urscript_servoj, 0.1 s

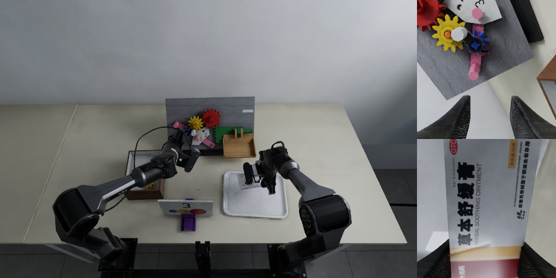R joints 24 90 -52 -2 49 -82, 279 -227 107, 15 1 -99, 97 18 16, 57. L joints -49 88 -60 55 45 37, 350 117 224, 76 4 -65, -59 46 -66, 39. Camera -168 -41 1030, 56 3 -83, 4 -100 -1
servoj([0.4238, 1.5734, -0.9030, -0.0264, 0.8569, -1.4389]) # right
rq_move(107) # right
servoj([-0.8623, 1.5334, -1.0431, 0.9579, 0.7839, 0.6394]) # left
rq_move(154) # left

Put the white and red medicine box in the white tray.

servoj([0.3902, 1.5886, -0.7058, -0.0010, 0.6321, -1.5358]) # right
rq_move(119) # right
rq_move(153) # left
